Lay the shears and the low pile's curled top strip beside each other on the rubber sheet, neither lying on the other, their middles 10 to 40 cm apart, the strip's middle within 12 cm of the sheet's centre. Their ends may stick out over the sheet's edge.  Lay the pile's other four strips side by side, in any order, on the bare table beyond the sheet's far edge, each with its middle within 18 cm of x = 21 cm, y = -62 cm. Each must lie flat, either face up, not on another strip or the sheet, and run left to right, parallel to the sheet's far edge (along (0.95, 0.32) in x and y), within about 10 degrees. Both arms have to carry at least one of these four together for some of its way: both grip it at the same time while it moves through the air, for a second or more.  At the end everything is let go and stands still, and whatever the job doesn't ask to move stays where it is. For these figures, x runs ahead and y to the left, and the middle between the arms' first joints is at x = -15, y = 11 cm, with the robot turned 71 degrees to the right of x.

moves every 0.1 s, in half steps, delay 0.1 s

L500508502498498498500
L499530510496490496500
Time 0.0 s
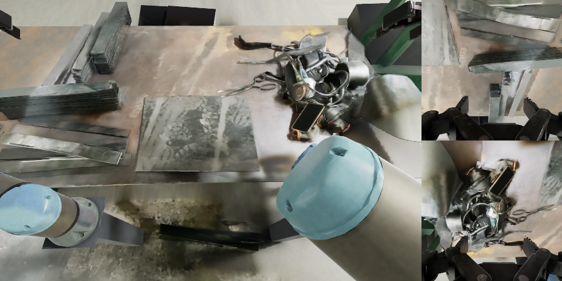C560 R623578378497588548400497500088 L372575370499587549400500499087

L496562520491480493500
L491598529487468489500
L485628530482458484500
L480654526480450482500
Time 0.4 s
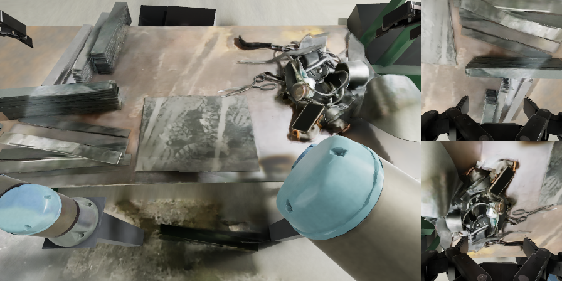C560 R623578378497588548400497500088 L371588373497590543401504485087

L473674517478442480500
L466690501476438482500
L462698483474432480500
L460700464474430482500
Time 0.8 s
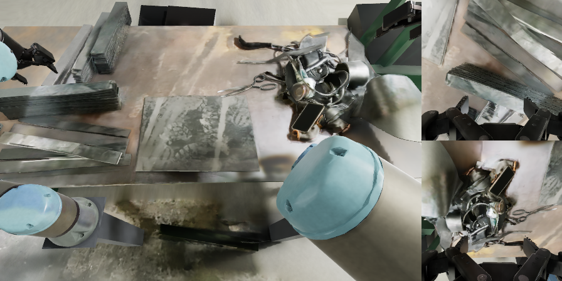C560 R623578378497588548400497500088 L366619375495596529414511450087

L461694445474428484500
L461682427475432488500
L464666417475434488500
L470646410477438490500
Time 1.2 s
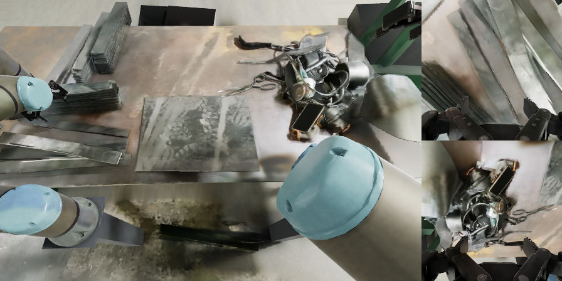C560 R623578378497588548400497500088 L359653365496599511445507417087

L476622414481444494500
L483596421484456496500
L488568439488468497500
L494542460492480497500
